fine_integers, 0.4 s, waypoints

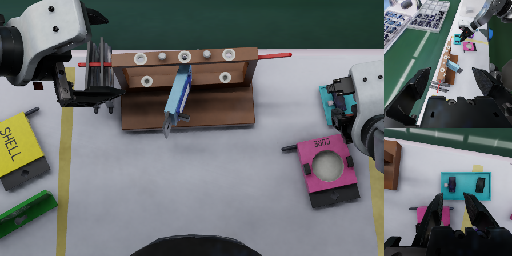R 293 -216 36, 49 11 -87, 18 -98 -2, 37. L 302 101 251, 19 -74 -64, -97 -25 1, 82. Camera 87 5 847, 22 1 -98, 0 -100 -1
29319,-21584,3562,-29592,-2641,-7885,3702,30214,10133,25142,19439,-14934,9003,8175

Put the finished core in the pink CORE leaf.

30148,-21371,1936,-29664,-2683,-7944,2883,30223,10108,25115,19436,-14941,8998,8216
